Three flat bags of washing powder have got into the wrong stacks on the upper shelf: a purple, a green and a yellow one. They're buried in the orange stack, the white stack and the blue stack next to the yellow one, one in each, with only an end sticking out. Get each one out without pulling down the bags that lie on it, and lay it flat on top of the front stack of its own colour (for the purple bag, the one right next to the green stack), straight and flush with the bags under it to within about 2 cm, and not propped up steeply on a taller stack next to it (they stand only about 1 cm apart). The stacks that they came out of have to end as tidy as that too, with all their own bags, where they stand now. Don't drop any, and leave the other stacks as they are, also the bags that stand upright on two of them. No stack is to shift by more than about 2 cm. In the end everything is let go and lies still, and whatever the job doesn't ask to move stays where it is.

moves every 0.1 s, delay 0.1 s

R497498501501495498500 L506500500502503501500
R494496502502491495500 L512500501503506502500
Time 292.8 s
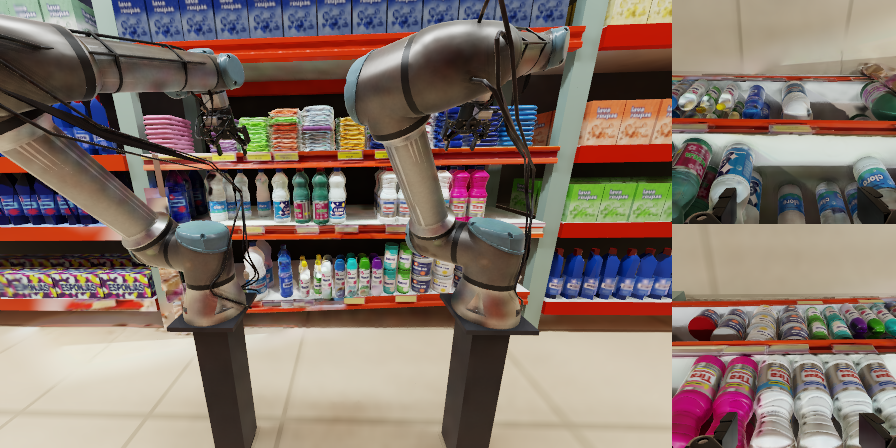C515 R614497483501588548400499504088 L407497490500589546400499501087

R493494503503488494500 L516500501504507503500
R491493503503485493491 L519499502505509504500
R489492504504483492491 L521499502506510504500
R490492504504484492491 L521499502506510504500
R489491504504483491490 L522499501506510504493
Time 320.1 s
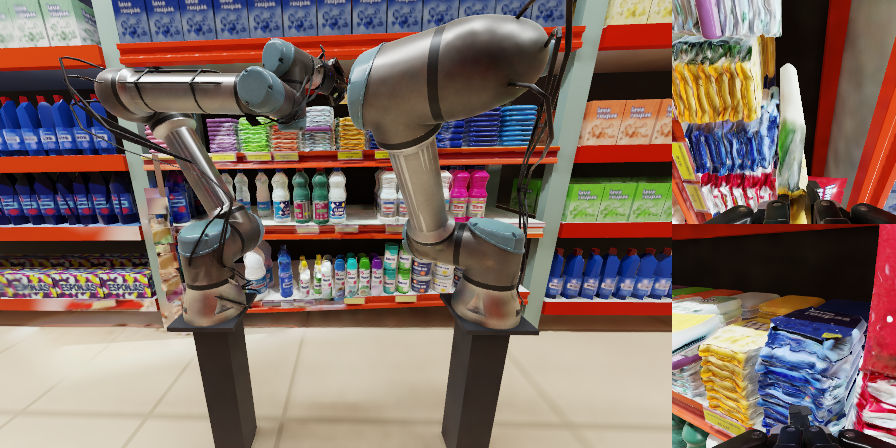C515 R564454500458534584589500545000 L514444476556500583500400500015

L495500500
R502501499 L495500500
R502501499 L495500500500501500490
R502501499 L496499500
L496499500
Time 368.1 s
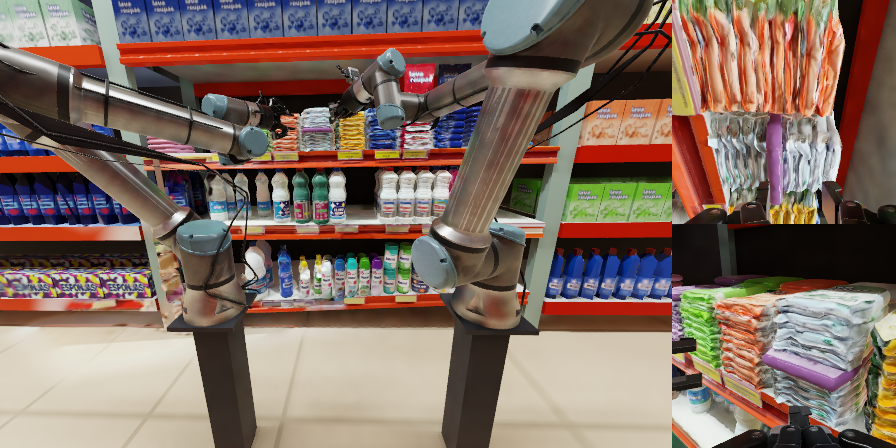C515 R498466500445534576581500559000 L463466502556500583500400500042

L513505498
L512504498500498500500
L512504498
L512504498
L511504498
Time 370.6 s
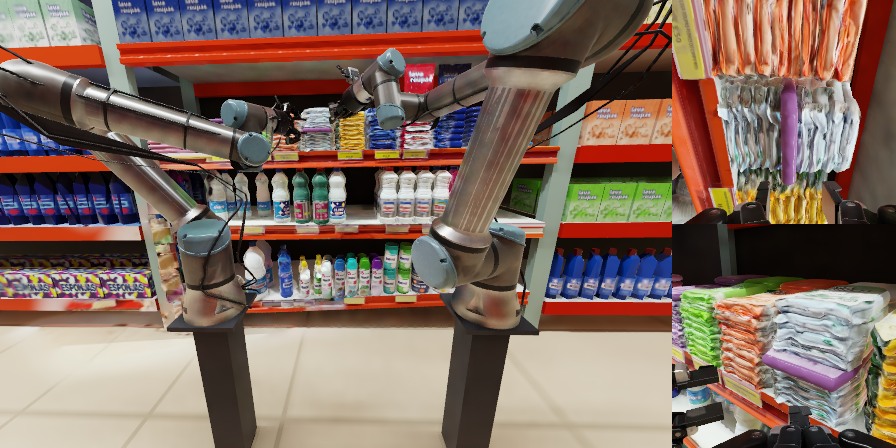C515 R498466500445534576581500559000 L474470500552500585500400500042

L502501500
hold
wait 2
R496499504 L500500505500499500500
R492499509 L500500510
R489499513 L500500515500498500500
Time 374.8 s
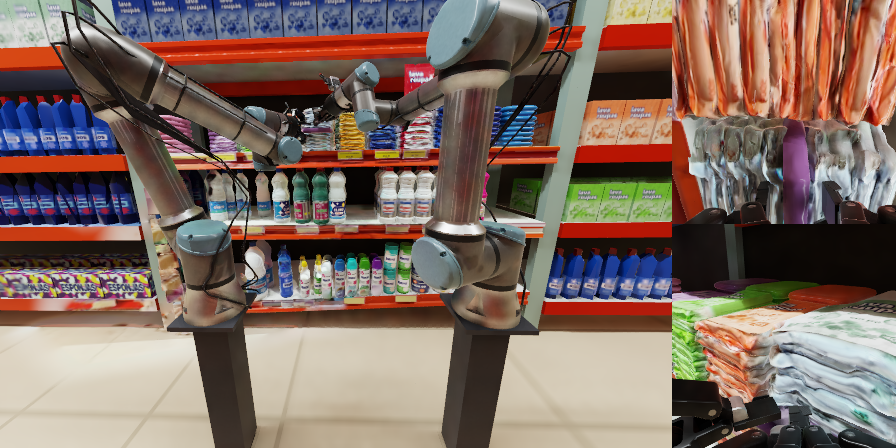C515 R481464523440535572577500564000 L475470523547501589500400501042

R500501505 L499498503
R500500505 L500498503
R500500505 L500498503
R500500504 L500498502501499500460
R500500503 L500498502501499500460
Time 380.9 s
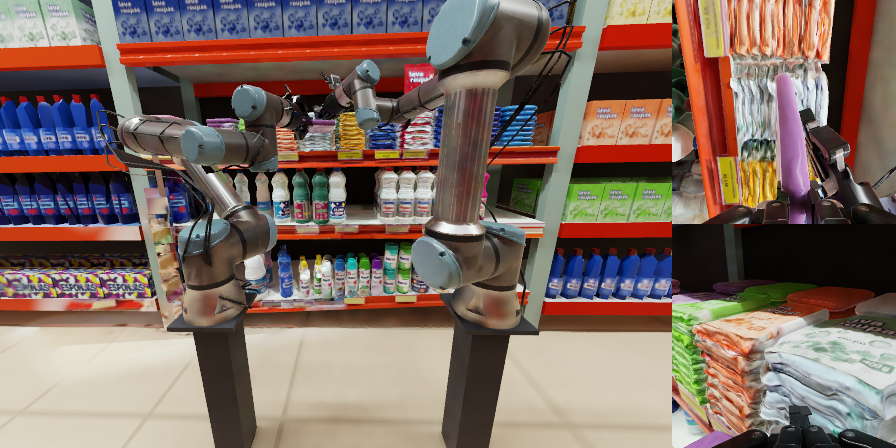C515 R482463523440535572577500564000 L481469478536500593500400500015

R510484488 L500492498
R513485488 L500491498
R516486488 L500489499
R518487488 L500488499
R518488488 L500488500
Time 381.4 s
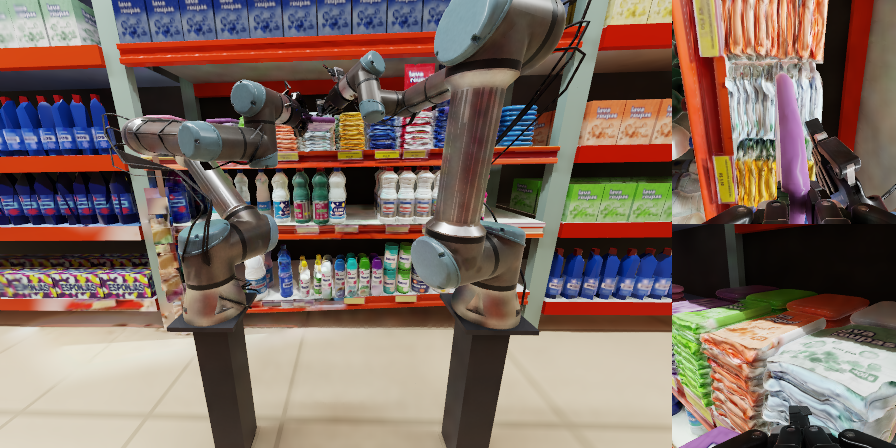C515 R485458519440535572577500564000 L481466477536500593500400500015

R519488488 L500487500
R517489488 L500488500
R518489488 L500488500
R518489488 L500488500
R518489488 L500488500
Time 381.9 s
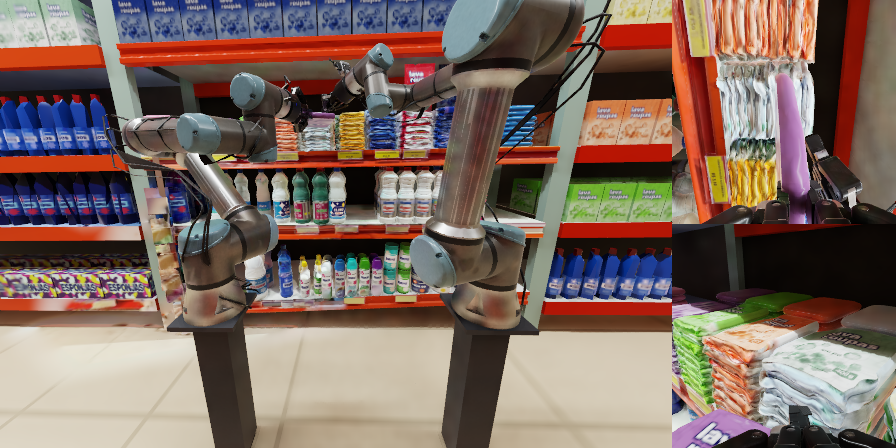C515 R490454516440535572577500564000 L481463477536500593500400500015

R519489488 L500488500
R519489488 L500487500
R519489488 L500487500
R518490488 L500488500
R518489488 L500488500
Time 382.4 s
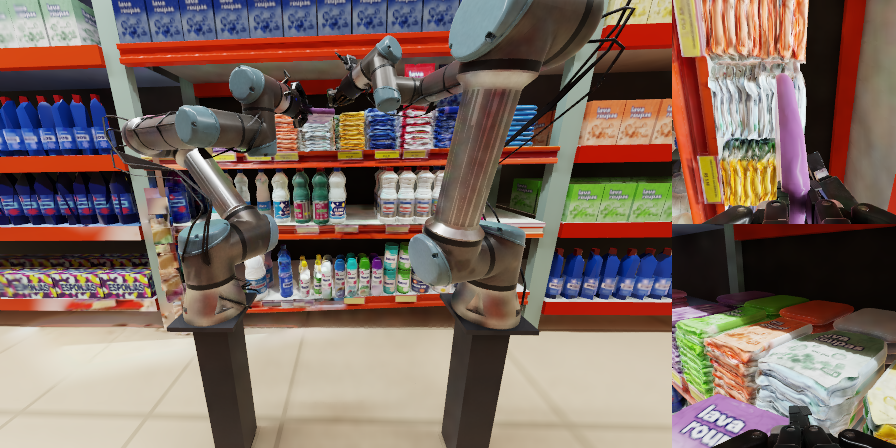C515 R496451512440535572577500564000 L481459477536500593500400500015

R518489488 L500488500
R518489488 L500488500
R518489488 L500488500
R519489488 L500487500
R519489487 L500487500
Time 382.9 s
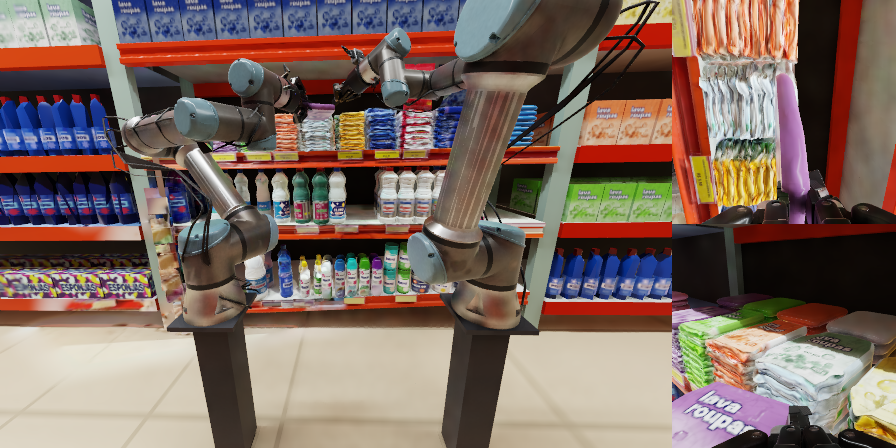C515 R501448509440535572577500564000 L481456477536500593500400500015

R518489488 L500488500
R513492491 L500485500
R508495494 L501482500
R505497496 L501479500
R502498498 L501478500
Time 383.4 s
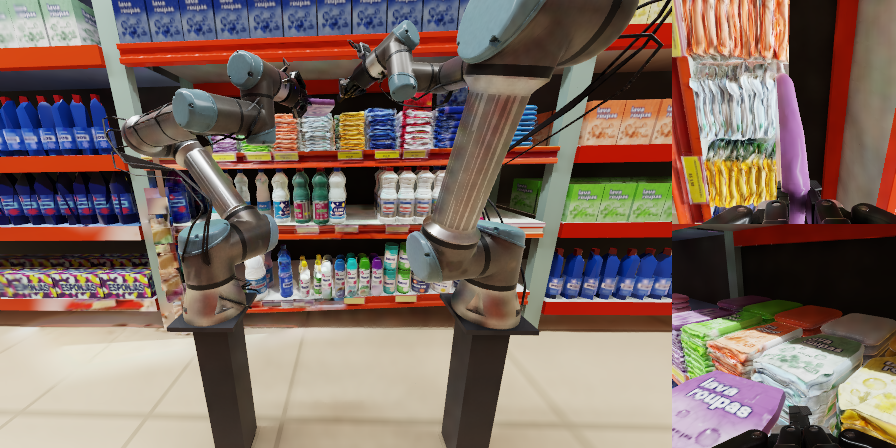C515 R506445506440535572577500564000 L481452477536500593499400500015

R501499499500500500514 L499480504500501501490
R501499499500500500507 L496482508500502501490
R500499499500499500507 L493484512500503501490
R500500499500499500507 L492485515500503501490
L490486517500504500490
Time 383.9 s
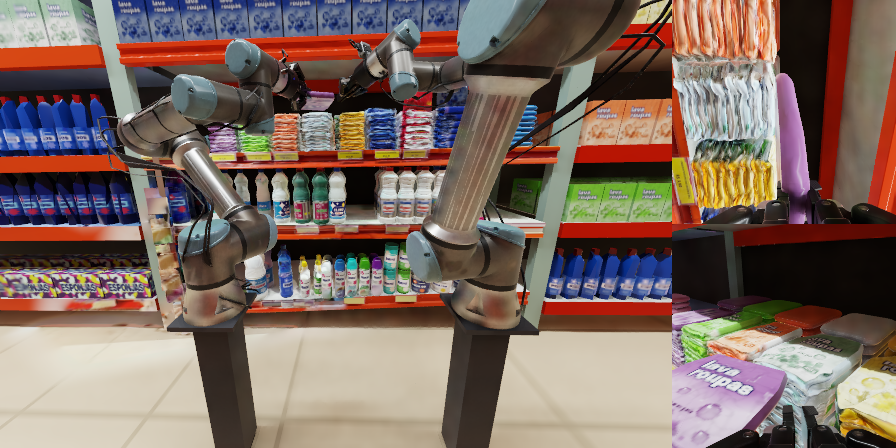C515 R506445506440535572577500564010 L480446479538500593500400500015

L490487517500504500490
R500500499500500500507 L490490518501504500490
R500500499500500500507 L489493519501504500490
R500500499500500500507 L488496520500504501490
R500500500500499500507 L487498520500504500490
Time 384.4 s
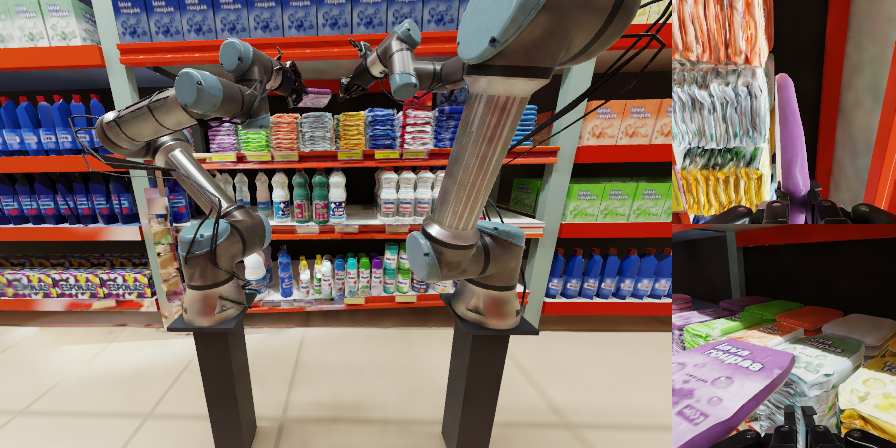C515 R506445505439534572576500564010 L477443484541500591500400500015

L487499521499504500490
R500500500 L486500521499504500490
L487500521500504500490
L490500516500503501490
R500500500500500500508 L488500514
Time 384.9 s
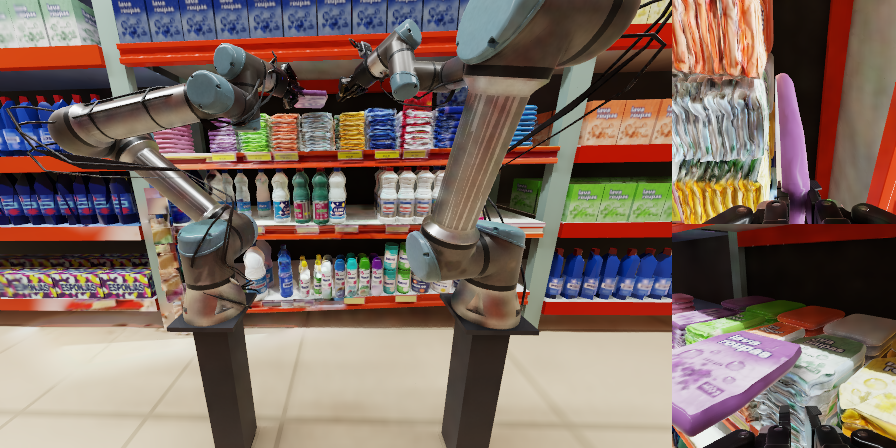C515 R506445505439535571576500565014 L473443491545500589500400500015

R500500500500500500508 L487500513500503501490
R500500499500500500508 L484500513
R500500499500500500508 L482500513
L481500514500503500490
L480500514
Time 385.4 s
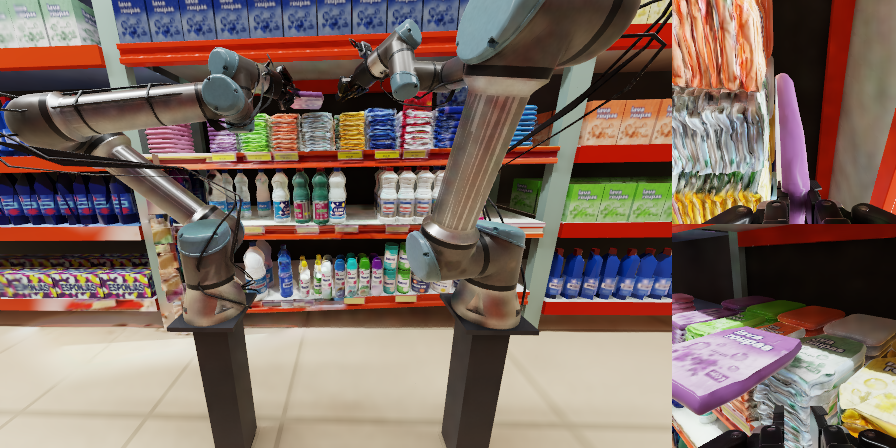C515 R506445505439534571576500565022 L469443495548500588500400500015

L480500514
R500500499500499500507 L479500511500502500490
R500500499500499500507 L478501509
R500500499500499500507 L477501507
R500500500500499500507 L476501506
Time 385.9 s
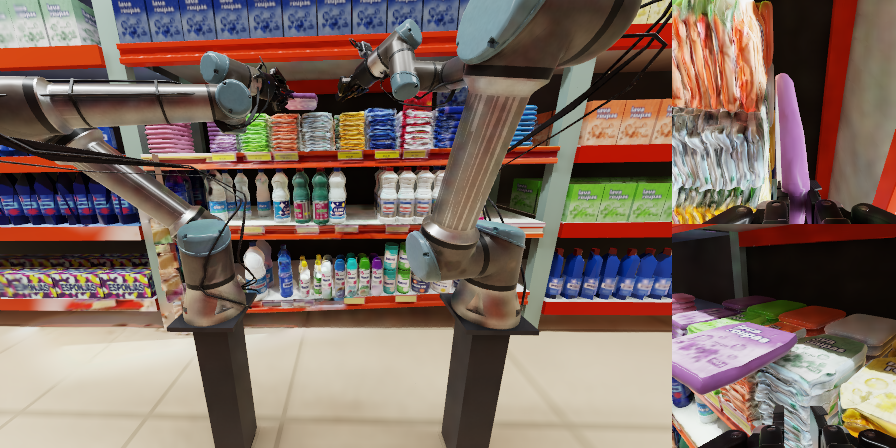C515 R506445505438535571576500566025 L463443498549500587500400500015

L476500505
L476500505
L476500505
L482500503
R500500500500499500507 L481500503
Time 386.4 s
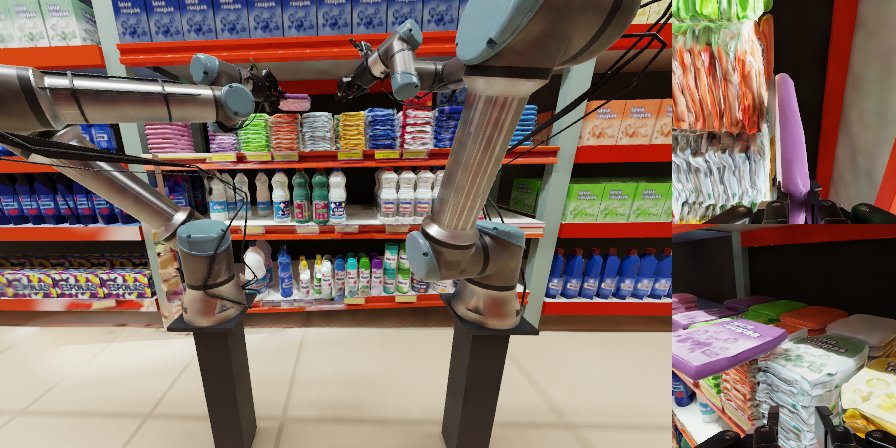C515 R506445505438534570575500566029 L456443500550500587500400500015

R500500500500499500507 L481500502
R500500499500499500507 L479500502
R500500499500499500507 L477500503
L476500503
L476500503
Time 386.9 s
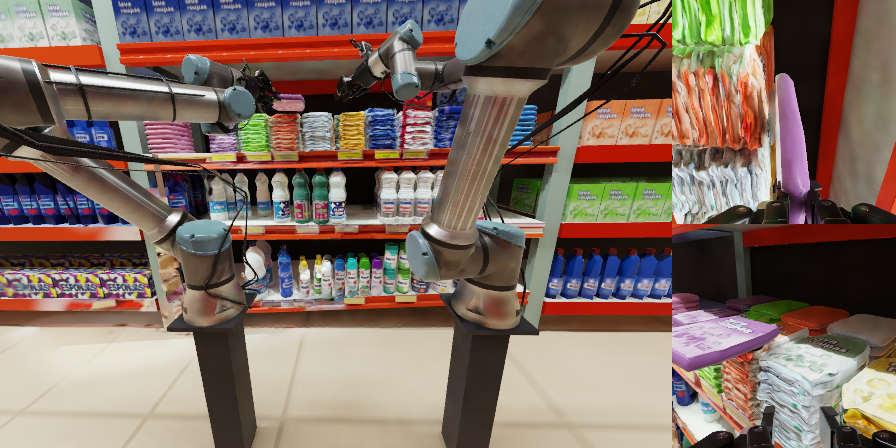C515 R506445505437535570574500567036 L450443501550500587500400500015

L475501502
L481500502
R500500499500500500508 L481500502
R500500500500500500508 L480500502
R500501500500500500508 L479500502
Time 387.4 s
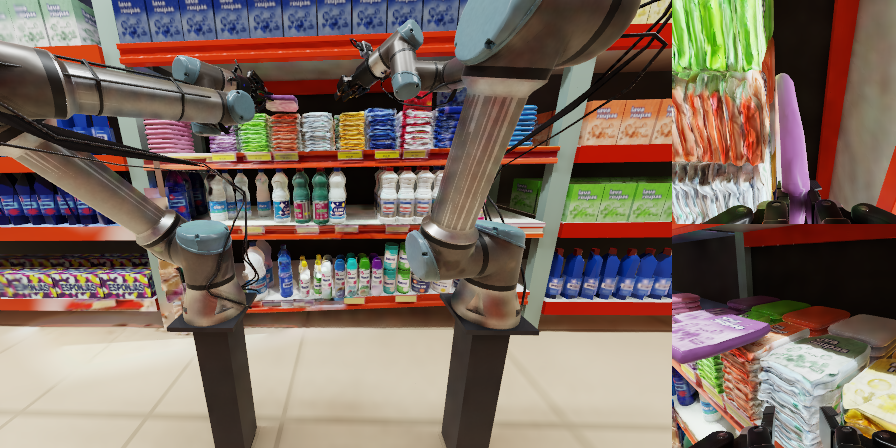C515 R506445504437534570574500567036 L443443501550500587500400500015

R500501500500500500508 L477500502
R500500500 L476500502
R500500499 L475501502
L475501503
L481500502
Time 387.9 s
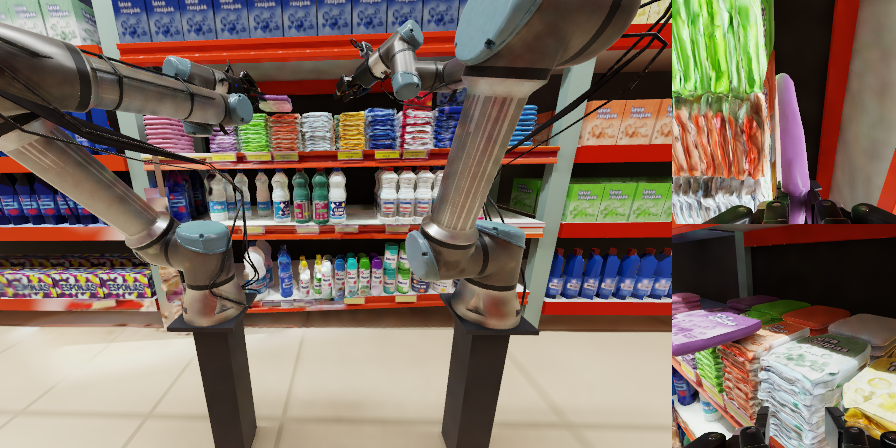C515 R506445504437535569574500567044 L436444502550500587500400500015

R500500500500499500507 L481500502
R500500500500499500507 L480500502
R499500500500499500507 L478500502
R500500500500499500507 L477500503
L476500503
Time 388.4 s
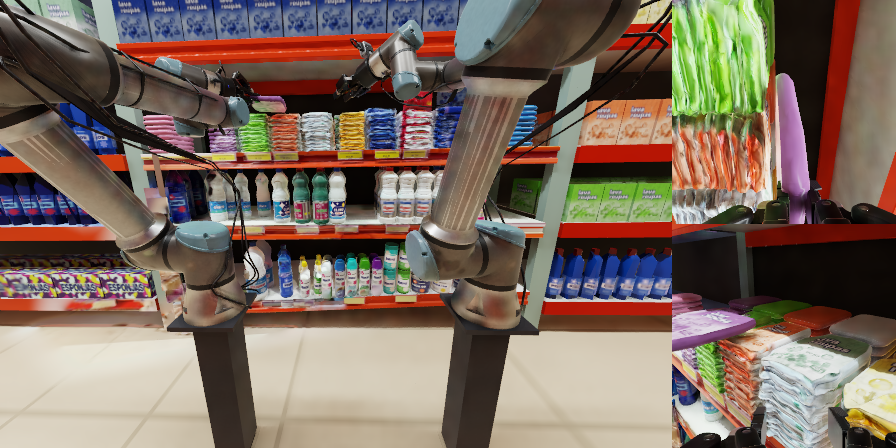C515 R506445504436534569574500568050 L430444502550500587500400500015

L475500503
R500500500 L475500502
L480500502
R500500499500499500507 L480500502
R500500499500499500507 L480501502
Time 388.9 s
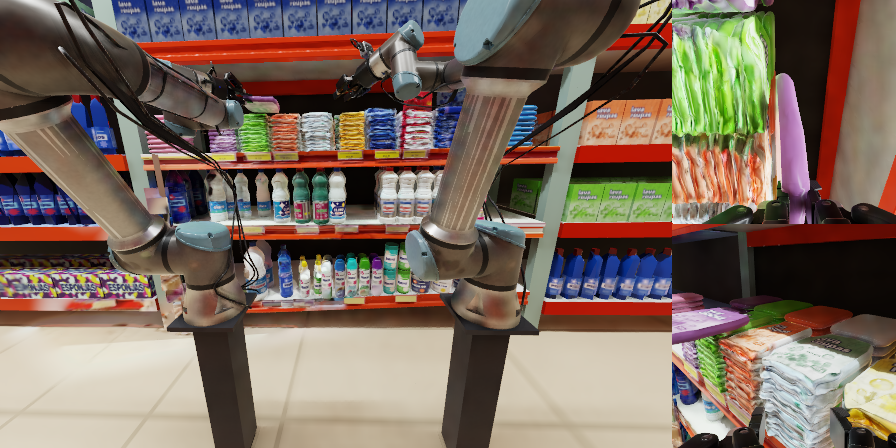C515 R506445504436534569573500568051 L423444503550500587500400500015

R500500499500499500507 L478501502
R500500499500499500507 L477501502
L476500502
L475500502
L475500502
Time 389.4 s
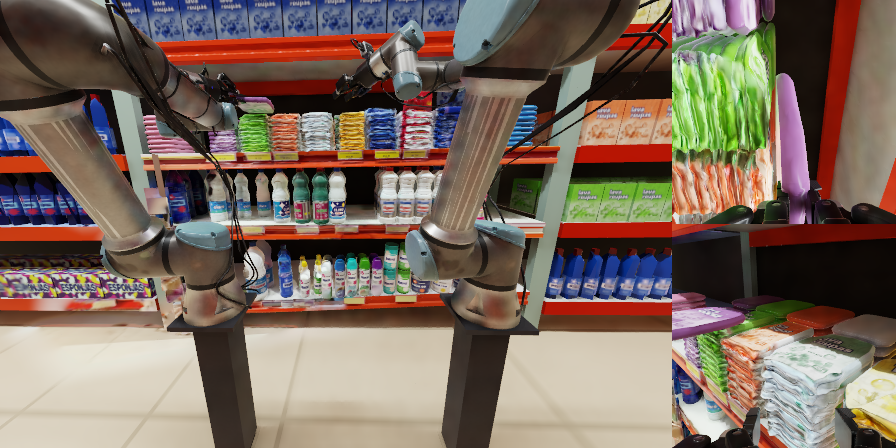C515 R506445504435534568572500569058 L417444503550500587500400500015

L480500502
R500500500500500500507 L480500502
R500500500500500500507 L480500502
R500500500500500500507 L478501502
R500500499500500500507 L477501503
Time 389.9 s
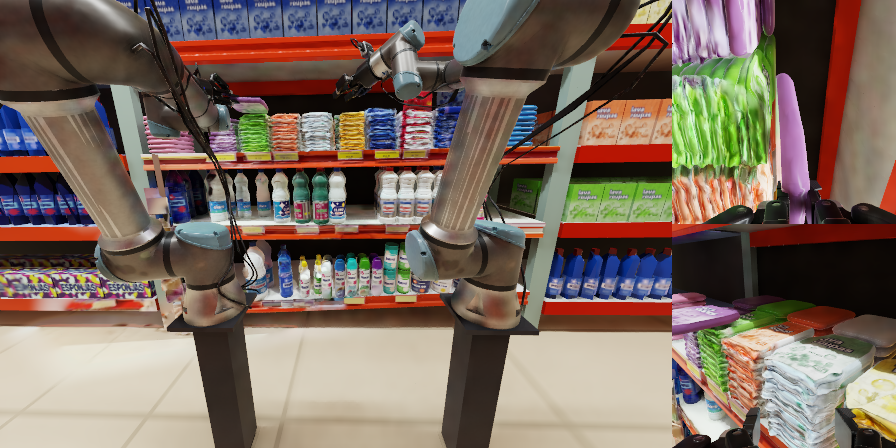C515 R506445504435534568572500569061 L410444504550500587500400500015

L476501503
L475500503
L475500502
L480500502
R499500500500499500508 L480500502
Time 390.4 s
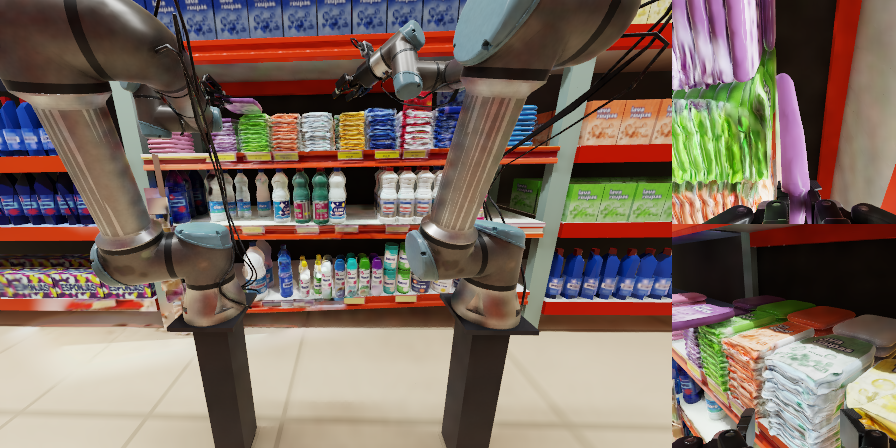C515 R506445504435534568572500569065 L403444505550500587500400500015

R499500500500499500508 L480501502
R499500500500499500508 L478501502
R500500500500499500508 L476501502
L475500502
L475500502
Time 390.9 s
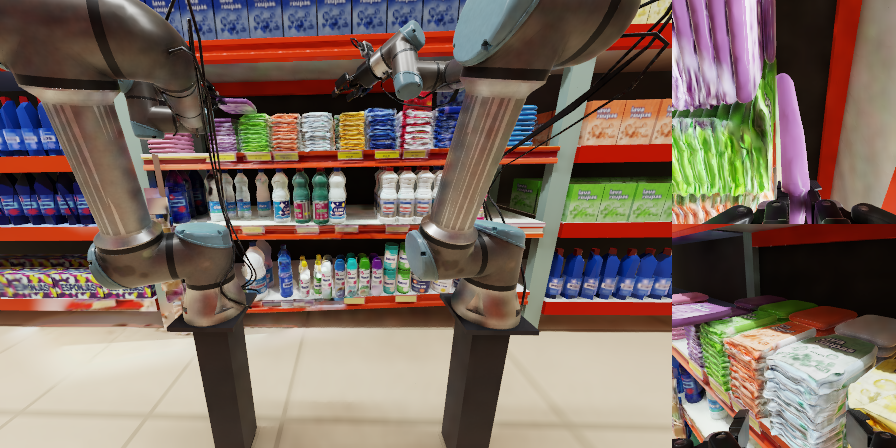C515 R506445503434534567572500570073 L397445505550500587500400500015

L475500502
L480500502
R500500500500499500507 L480501502
R500499499500499500507 L480501502
R500499499500499500507 L478501502
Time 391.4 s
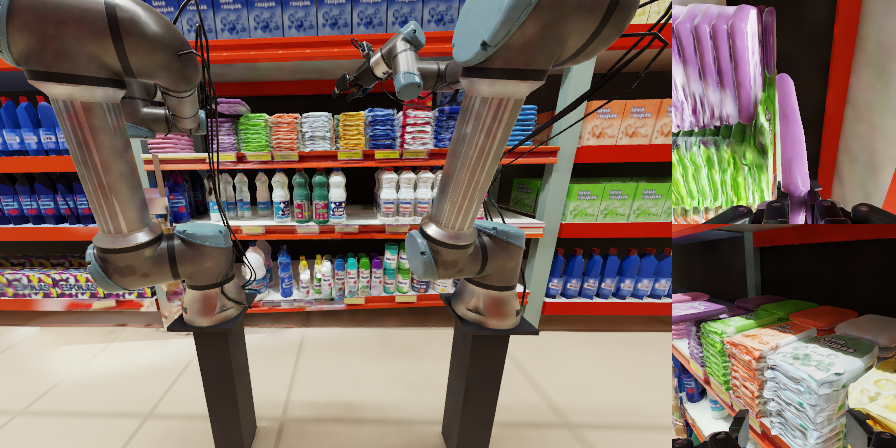C515 R506445503434534567571500570073 L390445506550500587500400500015

R500500499500499500507 L476501502
L475501503
L475501503
L476500503
L480500502
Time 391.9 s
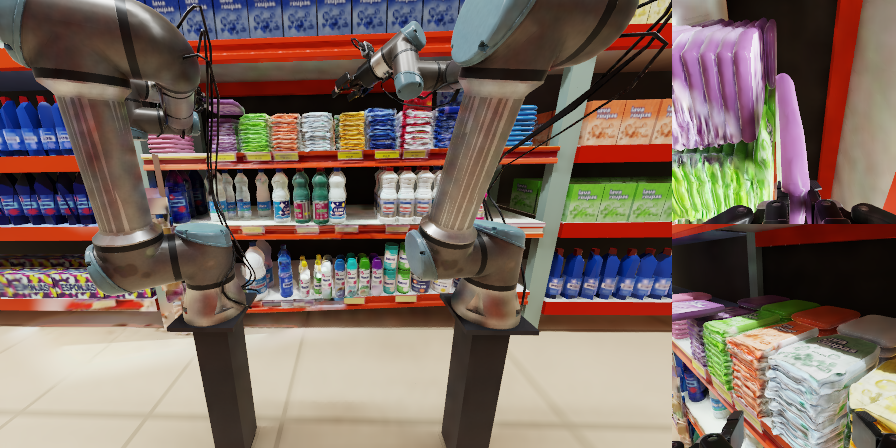C515 R506445503433534566571500571080 L384445506550500587500400500015

R500500499500500500507 L482500502
R500500500500500500507 L483500501
R500501500500500500507 L484501501
R500501500500500500507 L484501501
L485501501
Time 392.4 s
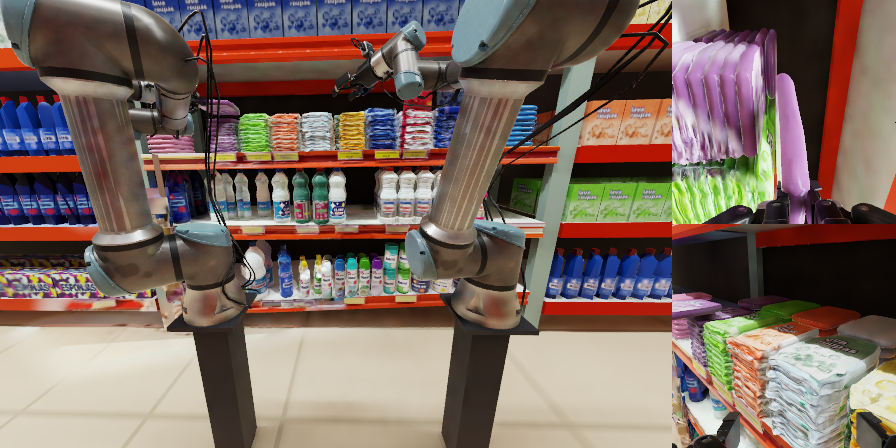C515 R506445503433534566570500571086 L378445507550500587500400500015

L486500502
L488500502
L489500501
L490500501
L491500501
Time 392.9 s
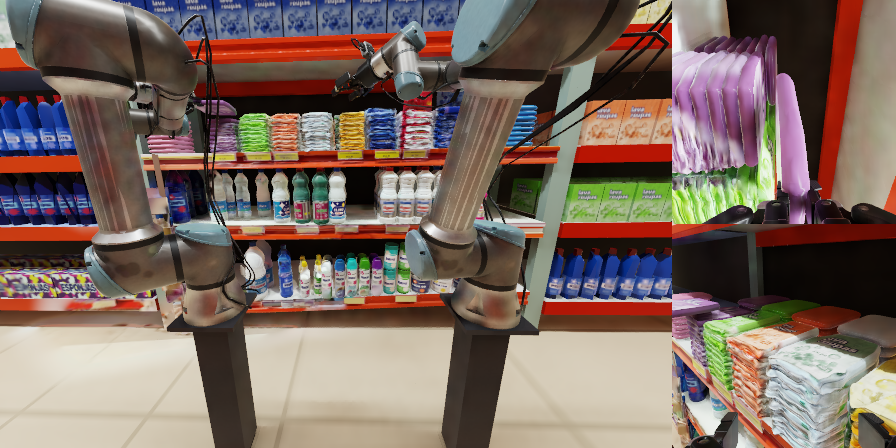C515 R506445503433534566570500571087 L375445507550500587500400500015

L492500501
L492501501
L493501501
L493501501
L494500501
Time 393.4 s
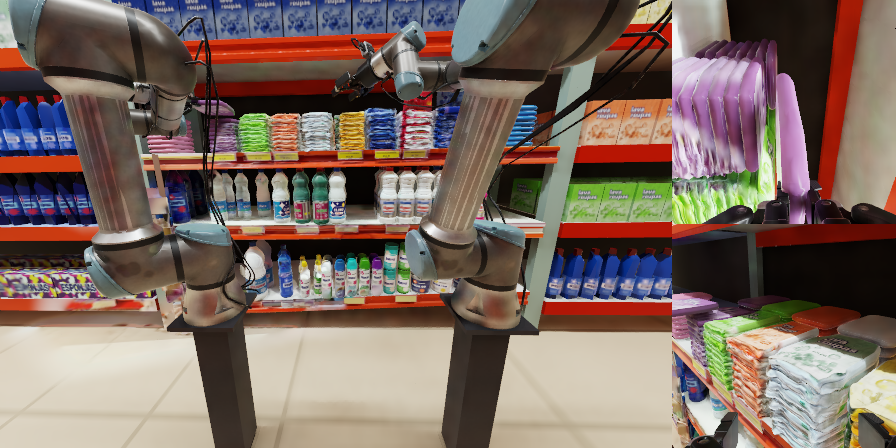C515 R506445503433534566570500571087 L372445507550500587500400500015

L494500501
R500500499 L495500501
L495500500
L495500500
L495500500
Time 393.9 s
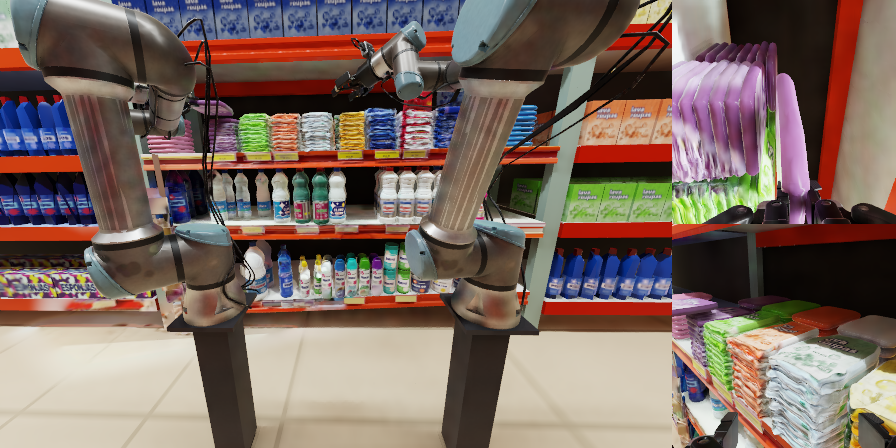C515 R506445503433534566570500571087 L371445508550500587500400500015

L495500501
L495500501
L495501501
L495501501
L496501501
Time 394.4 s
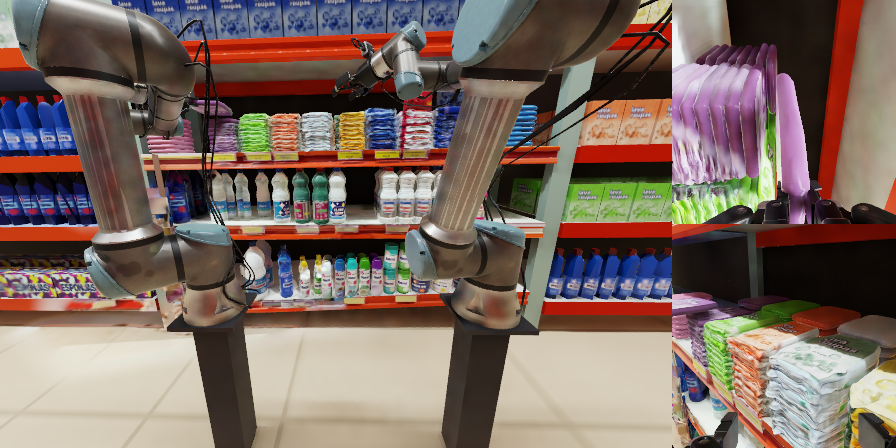C515 R506445503433534566570500571087 L370445508550500587500400500015

L497500500
L498500500
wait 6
L498501506501503500490
L497502511503506500490
L495502516504508500490
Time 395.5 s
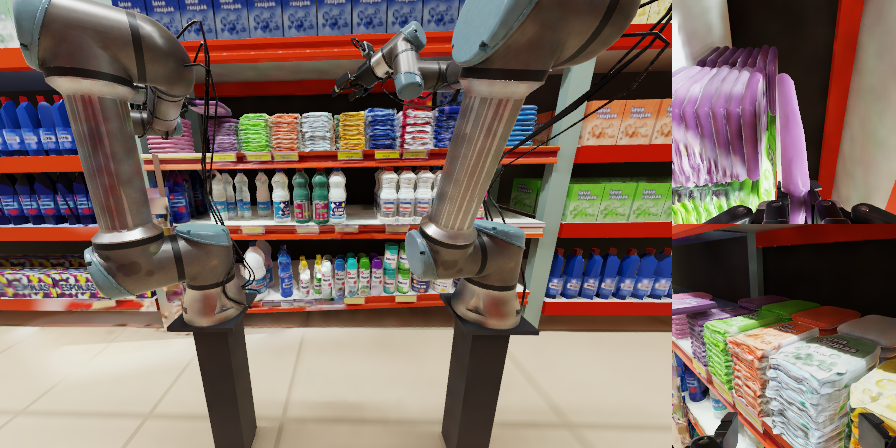C515 R506445503433534566570500571087 L369445508550500586500400500015

L496504519504508500490
L497506521503506500490
L498507521503505500490
L500508522502504500490
L501509522502503500490
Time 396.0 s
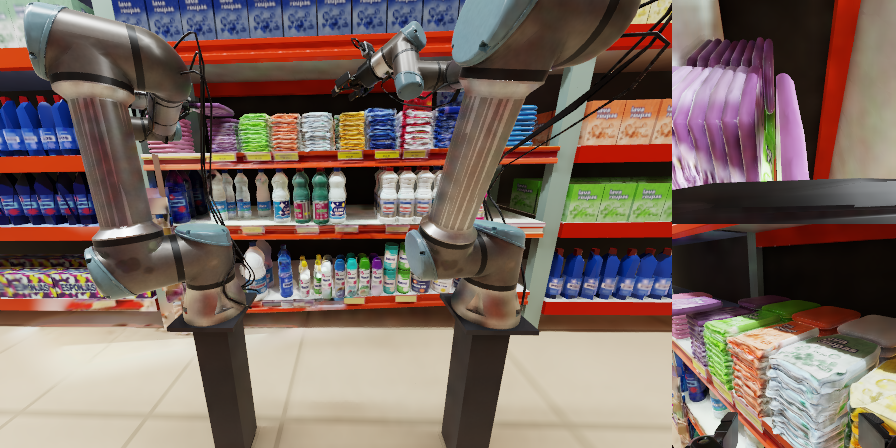C515 R506445503433534566570500571087 L367447514556497583500400497015

L501509522501503500490
L502509523
L502509523501502500490
L502509523
L504510522501502500490
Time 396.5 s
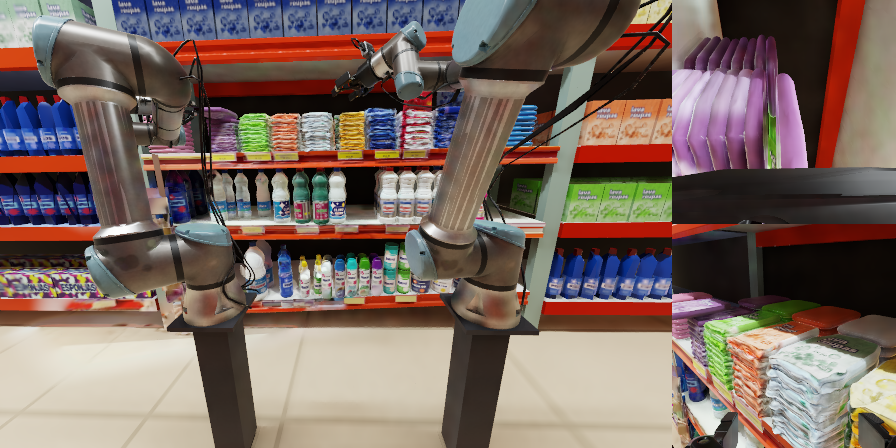C515 R506445503433534566570500571087 L368449520559496581500400495015

L506510521
L506508516
L508508513
L510507510
L509505507501501500521
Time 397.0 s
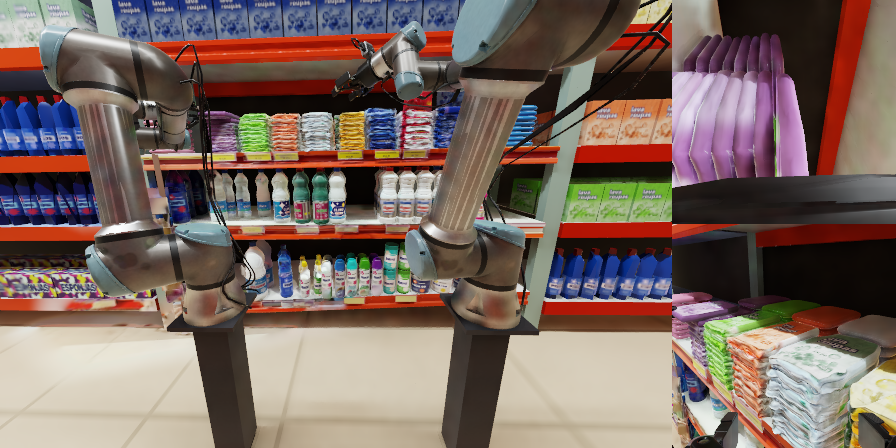C515 R506445503433534566570500571087 L369452526560495580500400495015

L507505505501500500521
L505503503501500500521
L503502502500500500521
L502501501500500500521
L501501501500500500506
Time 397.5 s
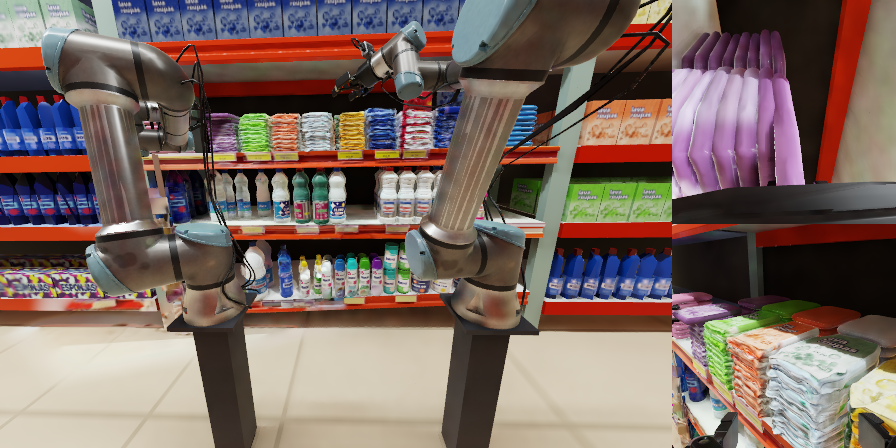C515 R506445503433534566570500571087 L371453527560495580500400494033

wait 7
L500500493498500500500
L501500487497500500500
L501500486496500500500
L502500482495500500500
L502500480495500500500
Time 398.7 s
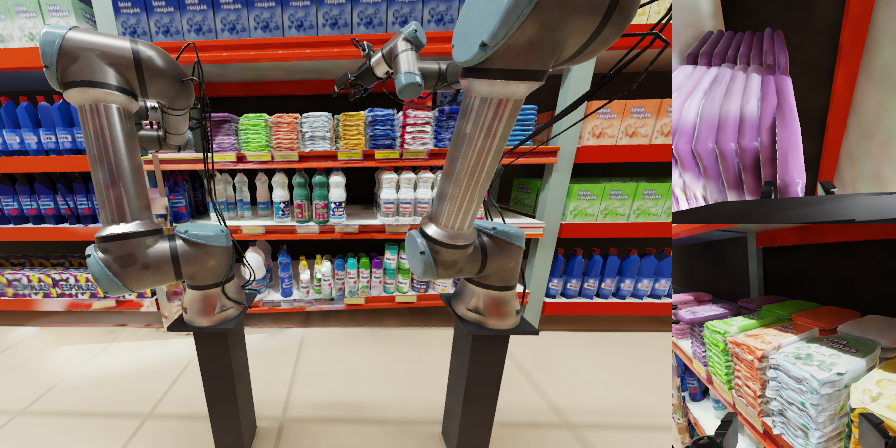C515 R506445503433534566570500571087 L371453525560496580500400496036

L502500482495500500500
L507500486497500500488
L512500490498500500488
L517500494499500500476
L520500496499500500476
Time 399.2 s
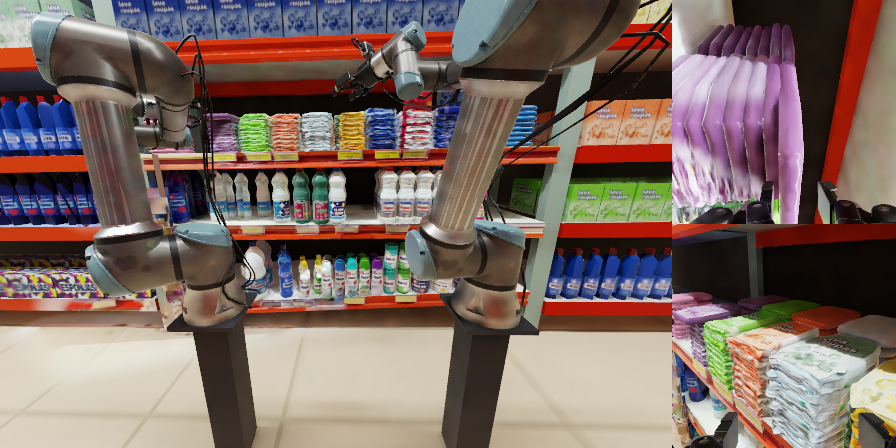C515 R506445503433534566570500571087 L373453521560500580500400500034

L522501498500500500468
L523501498500500500475
L518501503500500500480
L513500508500500500487
L508500513500500500493
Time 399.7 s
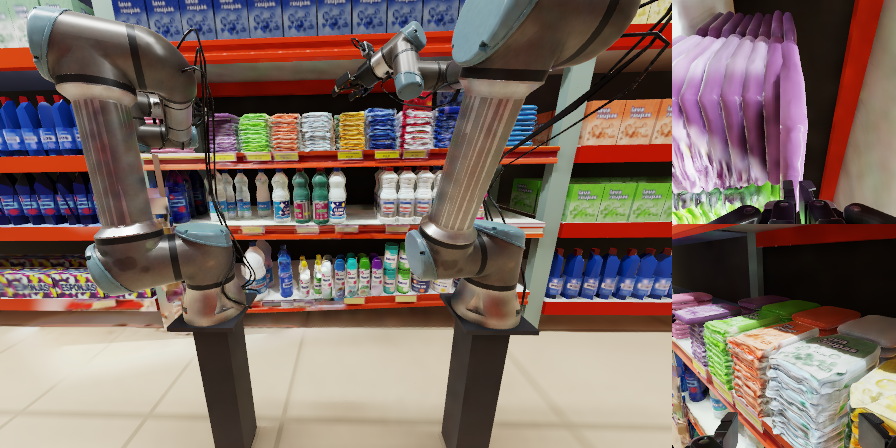C515 R506445503433534566570500571087 L379454520560500580500400500004

L504499516
L502499518
L501500520
L501500520
L501500520
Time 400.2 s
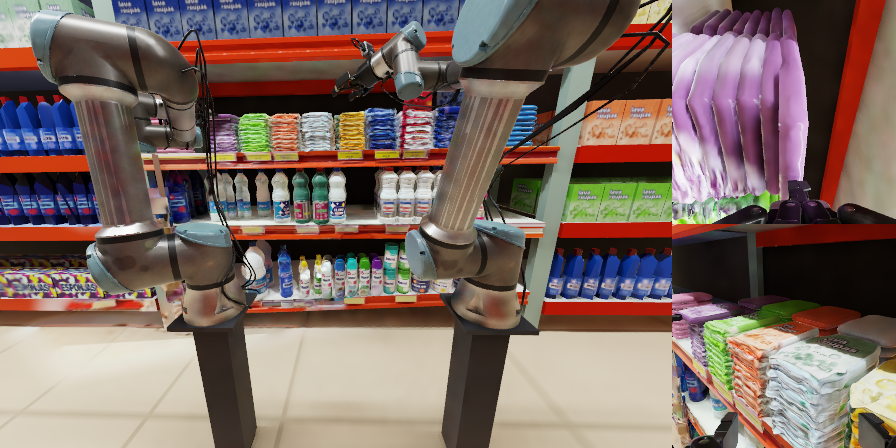C515 R506445503433534566570500571087 L380454525560500580500400500000

L500500516
L500500511
L499492494
L499485479
L498479468500498500530
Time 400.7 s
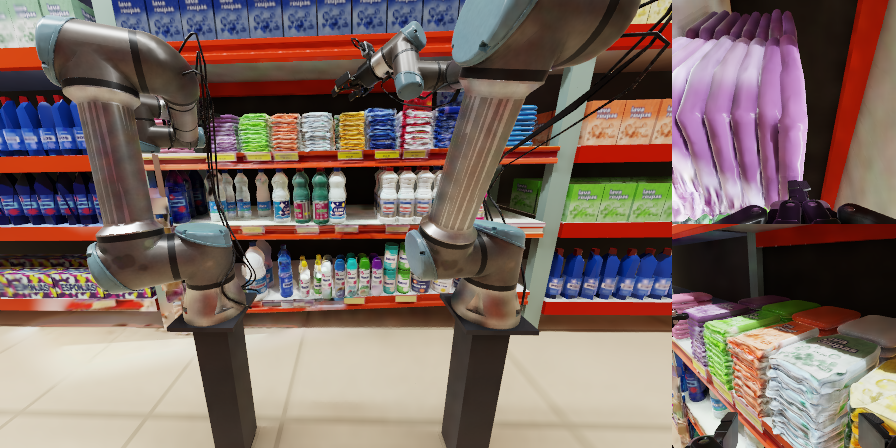C515 R506445503433534566570500571087 L381453528560500580500400500000

L498474461500496500530
L498474460500494500540
L498474461500492500540
L498475462500491500540
L498475462500491500540
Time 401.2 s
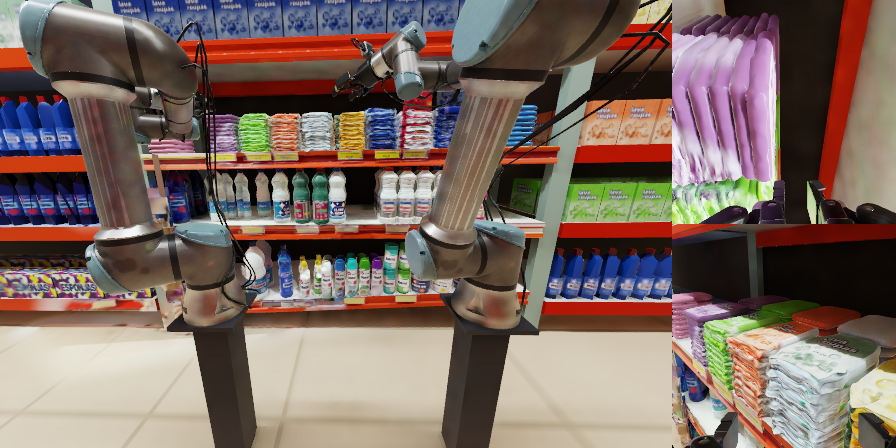C515 R506445503433534566570500571087 L380446518556500583500400500027

L499481471500493500540
L499487480500495500540
L499493489500497500540
L500497494500499500535
L500499497500499500521
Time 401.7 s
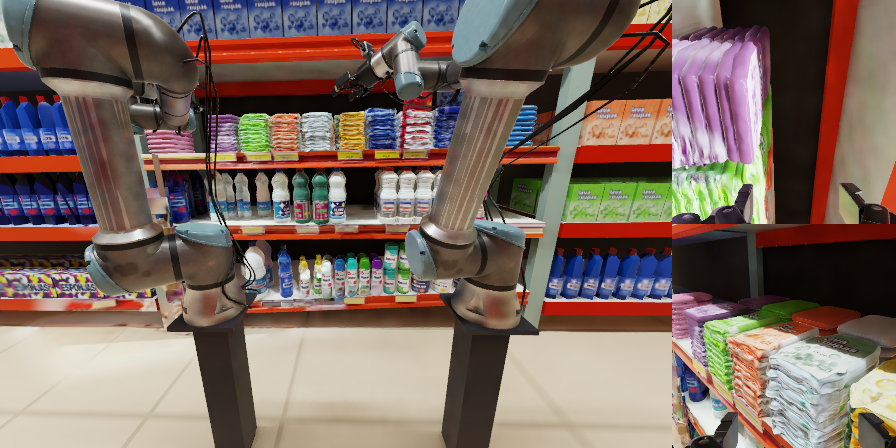C515 R506445503433534566570500571087 L380441510551500586500400500071

L500499499500500500511
L500500499500500500506
hold
hold
hold
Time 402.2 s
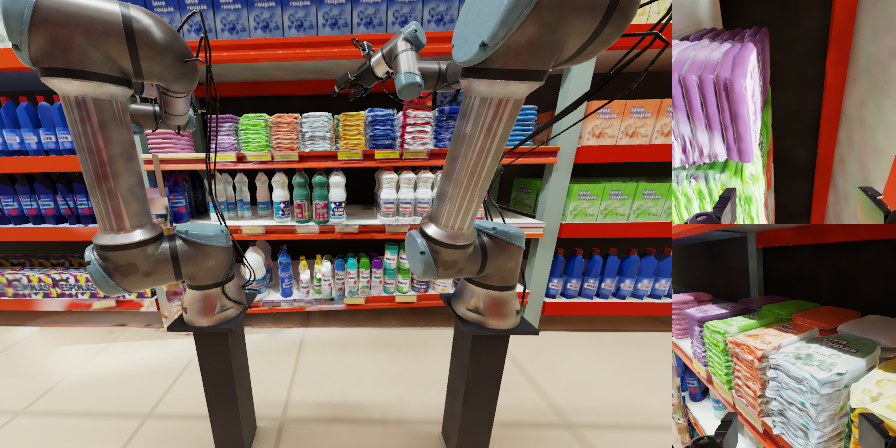C515 R506445503433534566570500571087 L380441509550500586500400500087

hold
hold
hold
hold
hold
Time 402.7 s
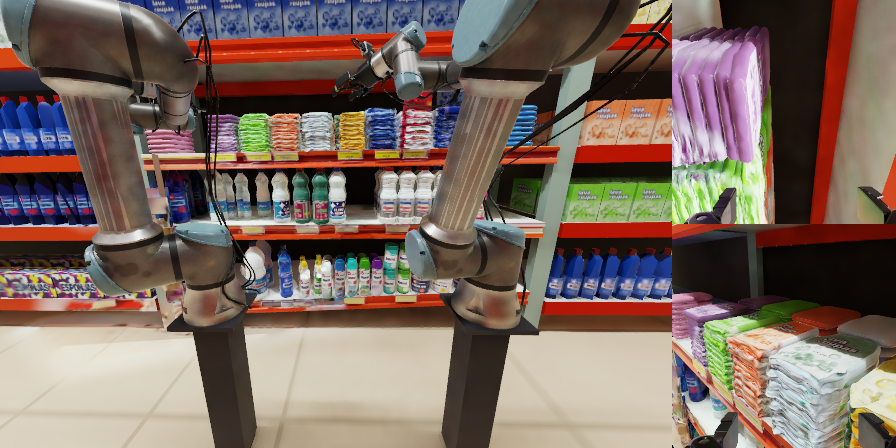C515 R506445503433534566570500571087 L380441509551500586500400500087

hold
hold
hold
hold
hold
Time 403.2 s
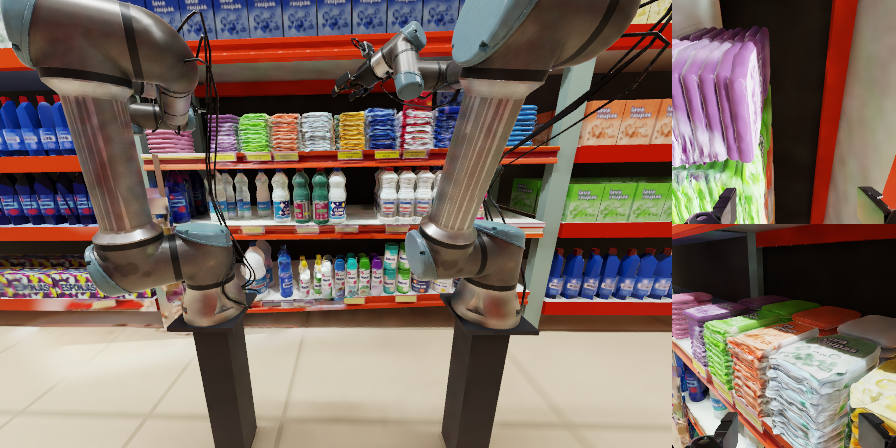C515 R506445503433534566570500571087 L380441509551500586500400500087

done
